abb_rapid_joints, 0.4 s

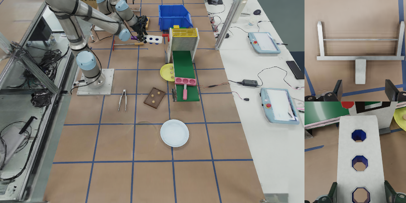R joints 120 -89 135 -164 -102 37, 387 -62 154, 50 5 -86, -15 -98 -14, 69. L joints -19 -72 -144 -62 88 -7, 213 560 94, -2 -14 -99, 98 -18 1, 68. Camera 427 -1124 998, 0 50 -87, 100 -1 -1
T_ROB_R: MoveAbsJ [120.1,-89.3,135.0,-164.3,-102.4,36.8], vmax, fine, tool0;
T_ROB_R: g_MoveTo 68.9;
T_ROB_L: MoveAbsJ [-18.7,-71.7,-143.6,-62.3,88.2,-6.7], vmax, fine, tool0;
T_ROB_L: g_MoveTo 68.2;

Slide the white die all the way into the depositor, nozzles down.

T_ROB_R: MoveAbsJ [110.3,-89.9,135.3,-163.7,-100.2,17.1], vmax, fine, tool0;
T_ROB_R: g_MoveTo 28.8;
T_ROB_L: g_MoveTo 68.6;
